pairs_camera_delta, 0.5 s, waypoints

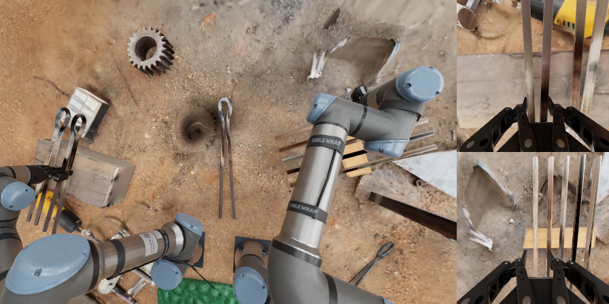R 446 -140 735, 16 0 99, 29 96 -5, 48. L -717 86 922, 16 0 99, -94 -31 15, 48. Camera 956, -16 0 -99

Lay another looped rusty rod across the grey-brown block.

R: position x=+0 y=+0 z=+0 grip=-1 | L: position x=+1 y=+0 z=+3 rotation rx=-0.3 ry=+0.4 rz=+0.1 grip=+23
